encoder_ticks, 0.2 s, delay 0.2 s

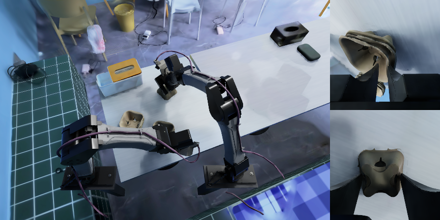R joints 29 129 96 -23 -7 -10, 458 -35 32, 43 39 -82, 66 -75 -1, 72. L joints -78 104 68 -41 -22 28, 151 -4 63, 42 -12 -90, -88 20 -44, 16. Camera -142 -7 858, 49 -2 -87, -1 -100 1
2378,3513,3143,1788,1963,1939,72,1163,3227,2824,1579,1793,2368,16

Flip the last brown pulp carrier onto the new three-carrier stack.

2377,3498,3189,1734,1961,1946,50,1139,3183,2867,1479,1789,2342,28
